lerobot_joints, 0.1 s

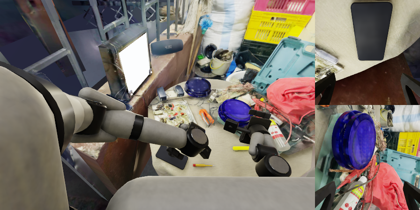R joints 42 42 8 -144 -65 31 -27, 453 -306 181, 86 -23 -46, 44 -13 89, 89. L joints -47 13 -96 -99 -48 66 -79, 381 -6 109, 15 27 -95, -88 47 -1, 88. Torso joints 600. Base. Camera 62 61 697, 68 1 -73, 1 -100 -1
{"right_j1.pos": 41.7, "right_j2.pos": 41.9, "right_j3.pos": 7.8, "right_j4.pos": -144.1, "right_j5.pos": -65.1, "right_j6.pos": 30.7, "right_j7.pos": -27.2, "right_grip.pos": 99, "left_j1.pos": -47.4, "left_j2.pos": 12.5, "left_j3.pos": -96.1, "left_j4.pos": -98.6, "left_j5.pos": -48.2, "left_j6.pos": 66.3, "left_j7.pos": -78.9, "left_grip.pos": 98, "t1.pos": 600.0, "forward.pos": 0.0, "left.pos": 0.0, "turn_left.pos": 0.0}

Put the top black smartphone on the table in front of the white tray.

{"right_j1.pos": 41.7, "right_j2.pos": 41.9, "right_j3.pos": 7.8, "right_j4.pos": -144.1, "right_j5.pos": -65.1, "right_j6.pos": 30.7, "right_j7.pos": -27.2, "right_grip.pos": 100, "left_j1.pos": -47.4, "left_j2.pos": 12.6, "left_j3.pos": -96.1, "left_j4.pos": -98.6, "left_j5.pos": -48.1, "left_j6.pos": 66.3, "left_j7.pos": -79.0, "left_grip.pos": 100, "t1.pos": 600.0, "forward.pos": 0.0, "left.pos": 0.0, "turn_left.pos": 0.0}
